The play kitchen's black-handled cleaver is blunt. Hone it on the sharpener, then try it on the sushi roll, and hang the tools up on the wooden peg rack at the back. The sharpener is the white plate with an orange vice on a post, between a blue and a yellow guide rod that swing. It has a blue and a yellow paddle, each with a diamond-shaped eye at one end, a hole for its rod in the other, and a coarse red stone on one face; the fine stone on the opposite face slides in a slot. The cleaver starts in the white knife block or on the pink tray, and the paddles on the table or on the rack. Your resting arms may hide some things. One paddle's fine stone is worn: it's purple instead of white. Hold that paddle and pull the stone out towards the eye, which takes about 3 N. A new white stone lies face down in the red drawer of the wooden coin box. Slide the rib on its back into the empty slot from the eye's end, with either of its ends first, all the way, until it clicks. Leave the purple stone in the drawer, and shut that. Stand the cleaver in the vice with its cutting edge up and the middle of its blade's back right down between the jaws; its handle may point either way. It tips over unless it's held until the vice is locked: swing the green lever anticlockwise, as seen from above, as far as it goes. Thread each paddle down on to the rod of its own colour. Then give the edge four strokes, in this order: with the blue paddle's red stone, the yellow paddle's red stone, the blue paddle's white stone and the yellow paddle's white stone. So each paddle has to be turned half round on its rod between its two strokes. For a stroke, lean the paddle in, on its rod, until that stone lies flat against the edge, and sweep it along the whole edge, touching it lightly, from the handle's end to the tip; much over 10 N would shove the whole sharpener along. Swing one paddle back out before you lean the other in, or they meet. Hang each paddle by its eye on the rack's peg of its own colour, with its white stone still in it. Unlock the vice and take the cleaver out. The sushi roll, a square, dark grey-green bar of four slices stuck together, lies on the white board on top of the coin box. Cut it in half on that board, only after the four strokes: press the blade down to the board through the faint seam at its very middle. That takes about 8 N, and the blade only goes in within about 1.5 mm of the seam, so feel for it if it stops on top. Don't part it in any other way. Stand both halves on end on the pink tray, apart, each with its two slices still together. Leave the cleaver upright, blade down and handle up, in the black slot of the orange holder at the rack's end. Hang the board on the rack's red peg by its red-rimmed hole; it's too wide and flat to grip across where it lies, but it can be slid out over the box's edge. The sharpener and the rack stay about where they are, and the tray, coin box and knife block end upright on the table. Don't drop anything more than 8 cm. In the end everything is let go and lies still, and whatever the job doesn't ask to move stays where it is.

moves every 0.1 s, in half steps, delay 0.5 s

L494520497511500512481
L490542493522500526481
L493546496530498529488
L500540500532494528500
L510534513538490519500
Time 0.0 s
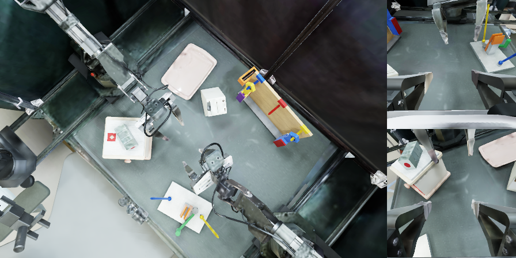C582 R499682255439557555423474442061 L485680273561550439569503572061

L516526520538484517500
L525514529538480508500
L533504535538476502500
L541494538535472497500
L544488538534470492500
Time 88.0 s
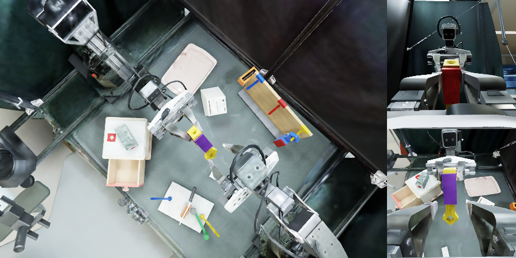C582 R514629256441556558429497430042 L501632265557442442572500570024

R488508508500502497500
R478516515499506496500
R478514512499506496500
R483512511
R487510512
R488512514501504499500
R491506511
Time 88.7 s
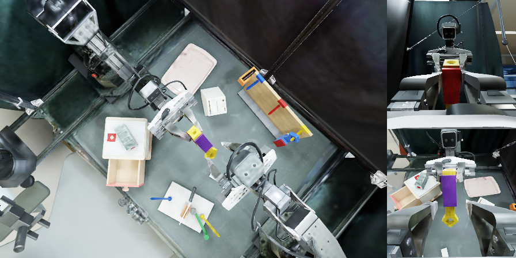C582 R512630257442556559428498431042 L501632265557442442572500570024

R491504508
R493506510
R493506510
R491508511
R494504508
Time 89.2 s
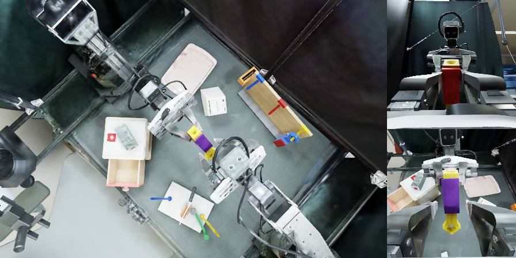C582 R508633260444557560426499432042 L501632265557442442572500570024

R498502504
hold
hold
hold
hold
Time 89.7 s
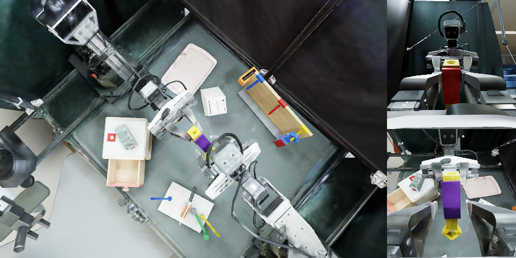C582 R506635262445557560426500433042 L501632265557442442572500570024

hold
R501498501500500500460
R500498500500500500460
R501498501500500500471
R501498501500500500474
R501498501500500500474
R501500499500500500474
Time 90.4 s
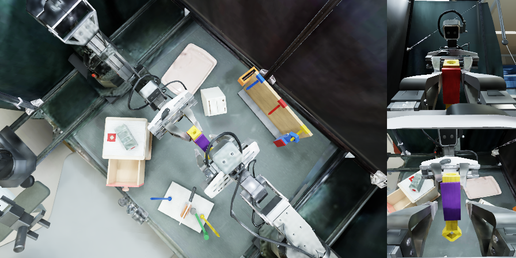C582 R506635262444557561426499433036 L501632265557442442572500570024

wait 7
R503506497
R506510494
R507512493
R509516492
R509518492
R506516492
R507516490
R509518492
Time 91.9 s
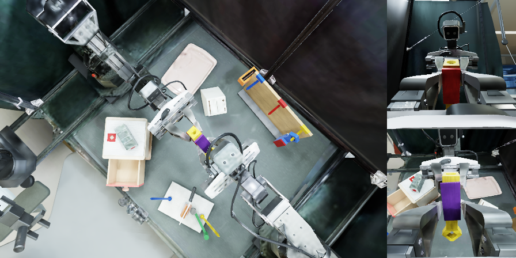C582 R506635262444556561426499433026 L501632264557442442572500570024

R509516492
R509516492
R509518492
R507516493
R509516492
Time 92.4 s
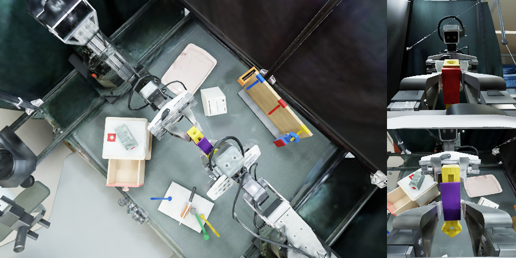C582 R508638260444557561426499433026 L501632264557442442572500570024

R509518492
R509516492
R509514492
R509516492
R509516492
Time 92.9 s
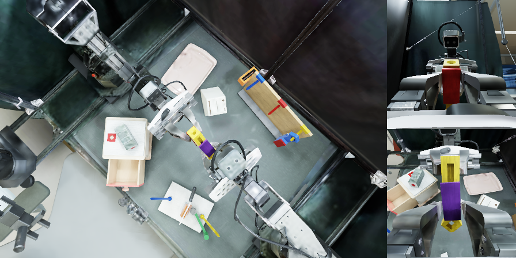C582 R509640259444557561426499433026 L500632264557442441572500570024

R509516492
R509514492
R507514493
R507516493
R507516493
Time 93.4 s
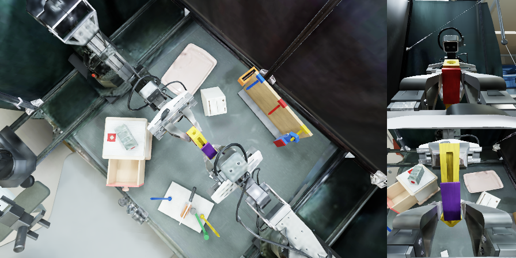C582 R510643258444557561426499433026 L500632264557442441572500570024

R509516495
R507516493
R507516493
R507516493
R507518493
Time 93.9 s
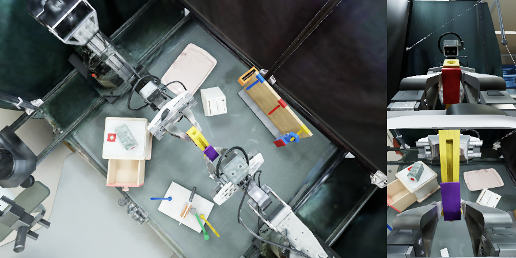C582 R512646256444557560426499433026 L500632264557442442572500570024

R507518493
R507518493
R504514496
R503508497
R501506499
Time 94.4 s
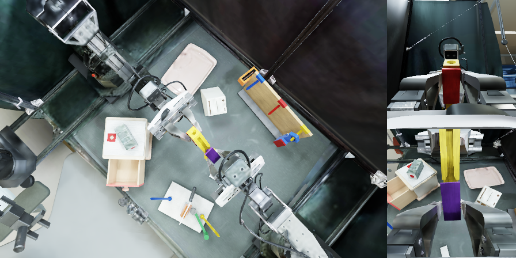C582 R513648255444557560426499433026 L500632264557442442572500570024

R501506499
R503506500
R503506500
R500504500
hold
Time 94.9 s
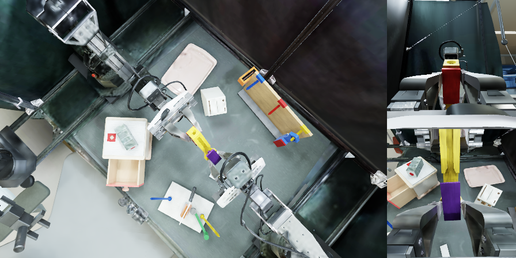C582 R514650254444557560426499433026 L500632264557442442572500570024

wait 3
R513494488 L519500523
R525484474 L537498548
R533476465 L551498565
R522498474493502496490 L555498572
R510524485485504490490 L553498568
R500542492481506485490 L553498565
R483554502479506484490 L555498566
R470560512476504484490 L555498566
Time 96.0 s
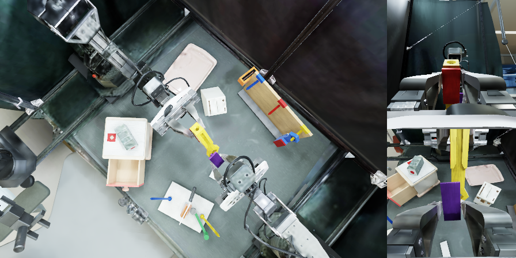C582 R517648250444557560426499432026 L505633270557443441572500570024

R467562518476504484490 L553498565
R467566520476506484490 L536496543
R464568520476506484490 L519496520
R466562516478504485490 L506498503
R466564516476506484490 L504498499
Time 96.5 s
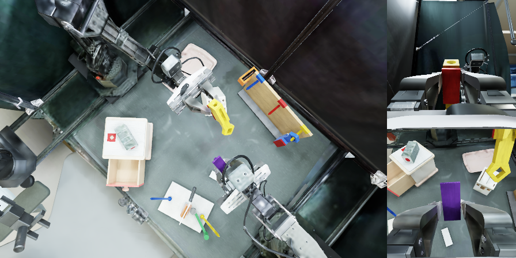C582 R518656249452568555423498436026 L515633283557443441572500569024

R464566520475506482490 L504498499
R466560519478504482490
R466562516476506484490
R463562516476506484490
R464558515478506485490
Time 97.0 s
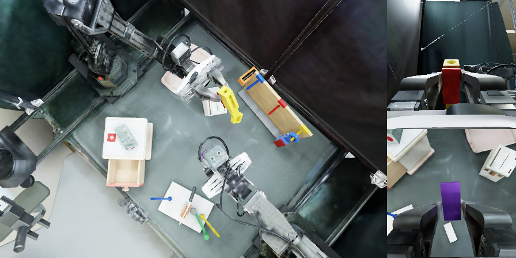C582 R512671253463582544420497440026 L520633290557443441571500570024

R464560515478506485490
R464564517476506484490
R466558516478506485490
R466560516478506485490
R466560516478506485490
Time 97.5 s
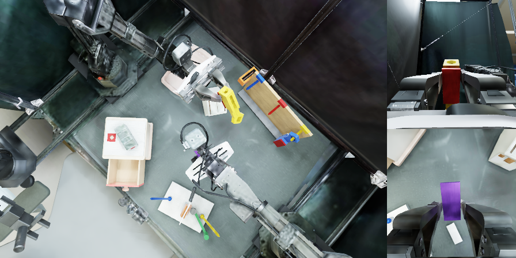C582 R506686257477593529417497444026 L520632290557442441572500570024

R467556515478506485490
R473548512483506488490
R479540509487504493490
R481532507492504494490
R486522505494502497490
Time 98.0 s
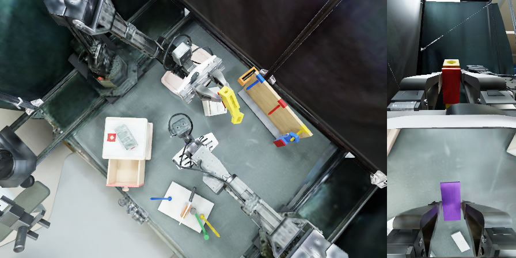C582 R500702261490599513414498448026 L520632290557442441572500570024

R489514505
R491510503
R493506501
R494504503
R496506501
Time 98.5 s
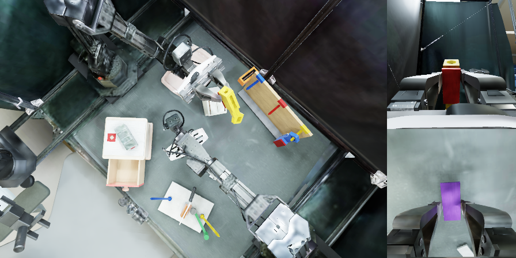C582 R496714264499600501413500451026 L520632290557442441572500570024

R497510500
R497508497
hold
R499496496
R499496496
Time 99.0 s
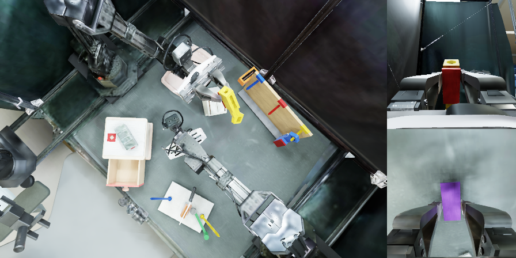C582 R495718264499600501413500451026 L520632290557442441572500570024

R499496496
R499496496
R499496496
R499496496
R499496496
R499496496500500500516
R499496496500500500516
R499496496500500500514
R504498499
R506496500
R504496502
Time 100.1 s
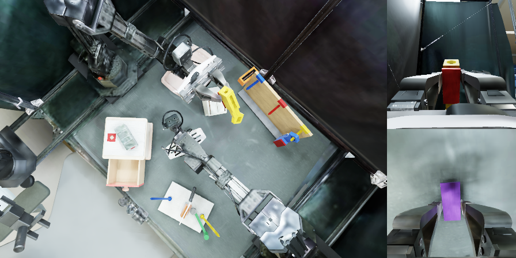C582 R494720264499600501413500451027 L520632290557442441572500570024

R503494503
R503470500
R506444497
R526438481497492497500
R538438467497484497500
R536454468497484497500
R542468463496482496500
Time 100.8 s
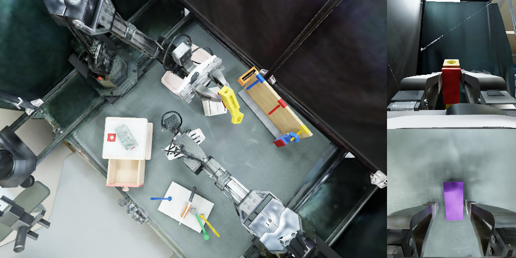C582 R494720264499600501413500451040 L520632290557442441572500570024

R548476455494478494500
R551480452494478494500
R554482449493478493500
R555484445493474493500
R549484448494474494500
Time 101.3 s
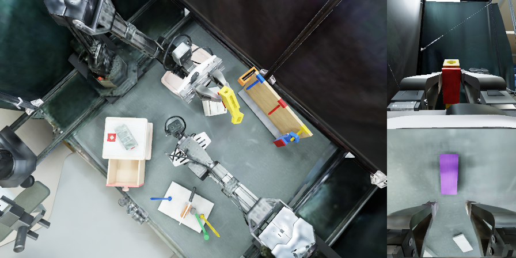C582 R501713257504600496417501445041 L520632290557442441572500570024

R542490452494476494500
R532492461493480496500
R526492470493482496500
R520492475496484496500
R516492479497486497500
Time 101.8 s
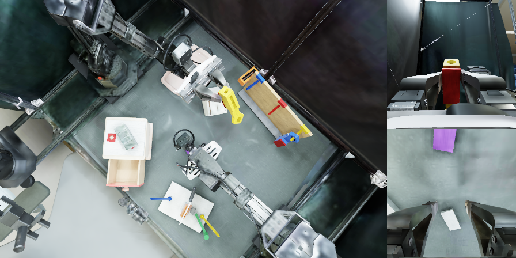C582 R514712246512599490427502432041 L520632290557442441572500570024

R507492485499490499500
R506494489499488499500
R504496490497486497500
R506498489496484496500
R506500486496482496500
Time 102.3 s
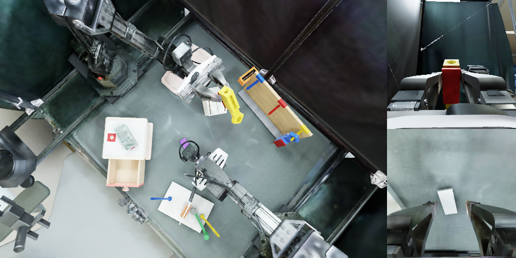C582 R521712239518597487436502423041 L520632290557442441572500570024

R506502486493482496500
R504500490494488497500
R502500496497494497500
hold
hold
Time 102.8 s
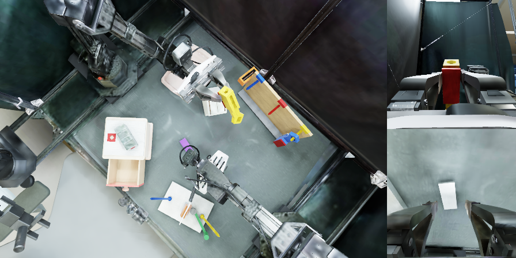C582 R523712236522597486442502418041 L520632290557442441572500570024

R497500497
R497500497
R497502497
hold
hold
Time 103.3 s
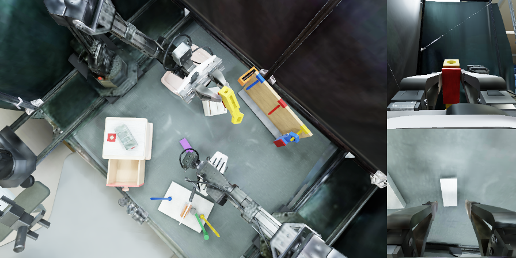C582 R524712235524596486447501415041 L520632290557442441572500570024

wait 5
R501510499
R503520497
R506524497
R509520495
R509518495
R510518493
R510520493
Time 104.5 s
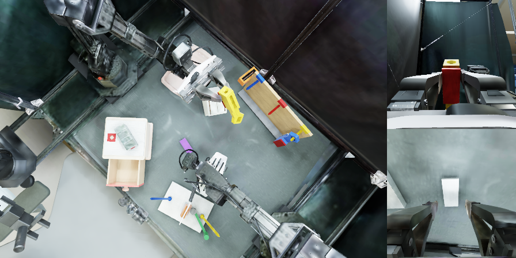C582 R524714235525596486448501415041 L520632290557442441572500570024

R510520493
R511518495
R510512496
R507508496
R507506496
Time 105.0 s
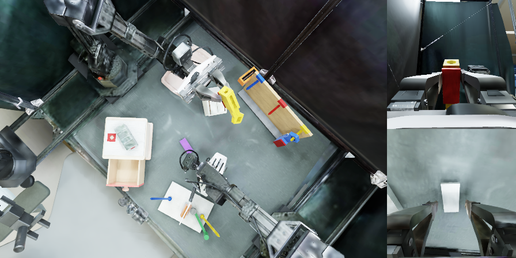C582 R525717234524596486448501415041 L520632290557442441572500570024

R507504496
R506502497
R507504496
R506502497
R504500499
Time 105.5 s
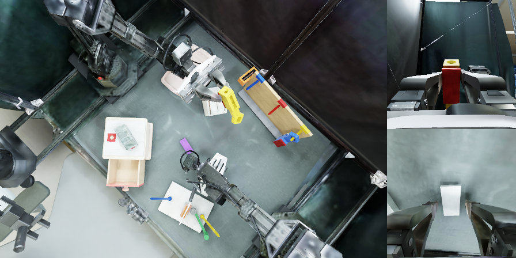C582 R525719234525596486448501414041 L520632290557442441572500570024

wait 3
R501500501500500500460
R501500501500500500460
R500500500500500500473
R500500500500500500474
R500500500500500500474
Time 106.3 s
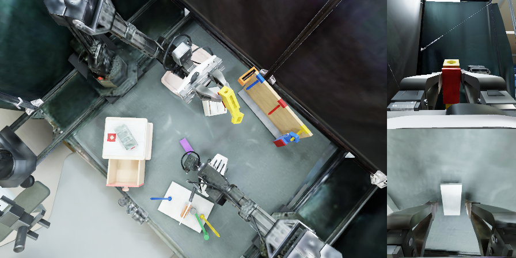C582 R526720233525596485448501414041 L520632290557442441572500570024

R500500500500500500474
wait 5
R493472504500498500490
R486444508501496499490
R481422515507484496490
R478414518513470493490
R478420512516460491490
R483424511519458488490
R486428511519458488490
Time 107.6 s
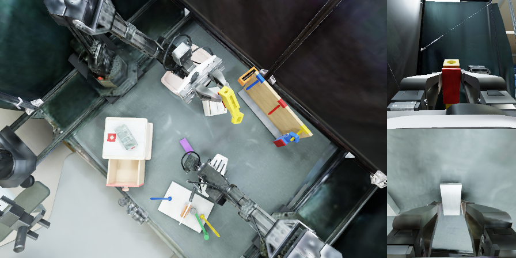C582 R526718233526595485448501414026 L520632290557442441572500570024

R485430514520456489490
R485430514520456489490
R485430514519458488490
R486430511519458488490
R486428511519458488490
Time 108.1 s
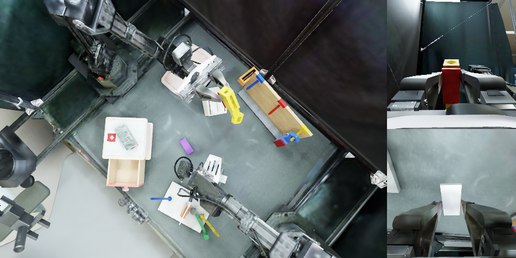C582 R524703235538592501472512405026 L520632290557442441572500570024

R487434510517462489490 L481502474500508500490
R488440508516466491490 L463500450501518501490
R491450508514470492490 L454502437501522501490
R491452508514470492490 L444500429500524503490
R493452507514470492490 L442502431500524503490
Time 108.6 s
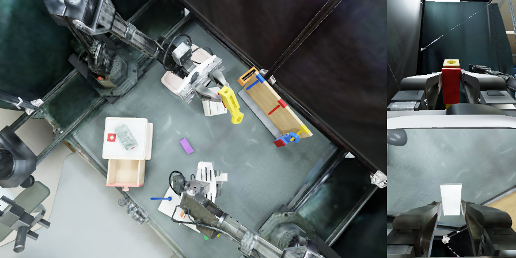C582 R523691237545586524506525403026 L520632290557442441572500570024

R494456506513472493490 L447500435500524503490
R493456504513472490490 L445500434500524503490
R493454504513470490490 L442500433500526503490
R493458504513472490490 L444500435500524503490
R493454504514468489490 L461500459501516501490
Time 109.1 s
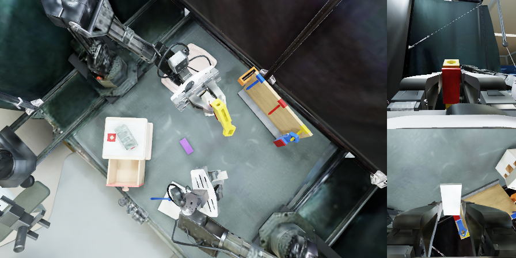C582 R521683239544580541528531409026 L514632280550443435579500561024

R493450507516462488490 L481500483501508501490
R490446507517458486490 L492498497
R490446507519458488490 L494496500
R488446508519458488490 L494494503
R490448507517458486490 L494494503
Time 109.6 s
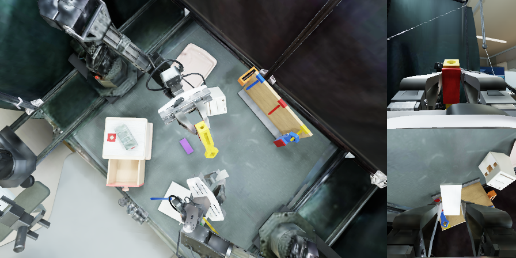C582 R521675240540573555548534420026 L504633267539444427588501547024

R490452507519458485490 L496498501
R489454505519456485490
R486454505519456485490
R487456507519456485490
R487456507519458485490
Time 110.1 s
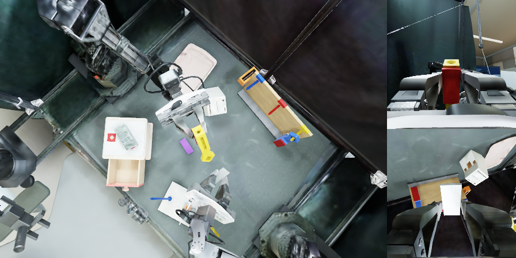C582 R519666241529562573573535442026 L502632265538444426590501545024

R489458505519458485490
R487460504519458485490
R486458505519456485490
R484460504517456483490
R487460504517458483490
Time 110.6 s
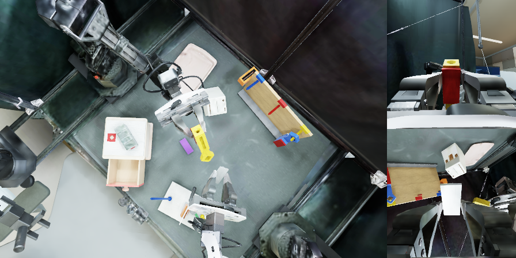C582 R518657242510550586591530472026 L502632265538444426590501544024

R491462508516460485490
R491462511519460485490
R488466514519460485490
R485470517517460483490
R488482514512474489490
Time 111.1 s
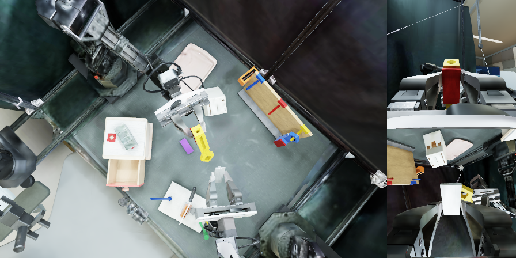C582 R516649242486540591598520506026 L502632265538444426590501544024

R490496515506486494490
R488504514504494496490
R490508518504496496490
R490512518503498494490
R490512518
